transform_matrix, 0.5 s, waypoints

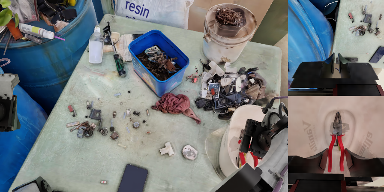R 211 -403 96, 31 3 -95, -21 -97 -9, 60. L 190 327 181, 42 0 -91, 0 -100 0, 13. Camera -25 -88 815, 49 5 -87, 11 -99 0
right matrix: 0.927 -0.212 0.310 0.211 -0.231 -0.973 0.025 -0.403 0.296 -0.095 -0.950 0.096; gripper: 0.060
left matrix: 0.909 0.004 0.416 0.190 0.005 -1.000 -0.001 0.327 0.416 0.003 -0.909 0.181; gripper: 0.013

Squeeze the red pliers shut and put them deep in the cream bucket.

right matrix: 0.908 -0.204 0.366 0.208 -0.221 -0.975 0.005 -0.403 0.356 -0.085 -0.931 0.079; gripper: 0.019
